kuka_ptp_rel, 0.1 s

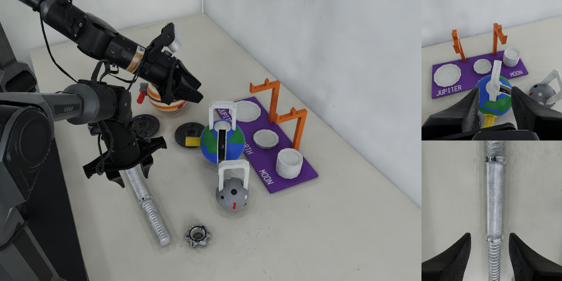R joints 53 95 -55 2 48 -39, 182 -54 87, 4 8 -100, 100 0 4, 46. L joints -51 95 -65 57 27 -73, 362 2 216, 74 -29 -61, -35 -94 1, 39. Camera 126 -558 669, 31 64 -71, 89 -45 -1

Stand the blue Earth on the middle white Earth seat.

R: PTP_REL {A1 0.24, A2 0.94, A3 -0.75, A4 -0.27, A5 0.44, A6 0.29}
R: GRIP(46.2)
L: GRIP(40.0)
